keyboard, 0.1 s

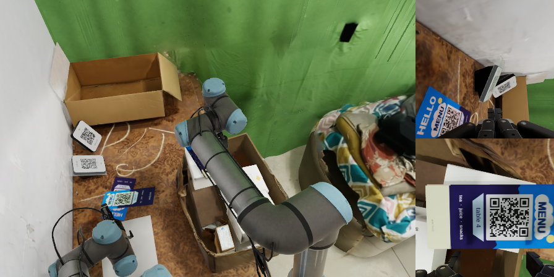R 33 989 751, 5 100 3, -49 0 87, 87. L -406 1120 531, -47 32 82, -11 -94 31, 3. Camera 1268, 0 79 62, 100 0 0

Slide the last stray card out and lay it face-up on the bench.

L> a4 f8 s24 k2 q3 x3
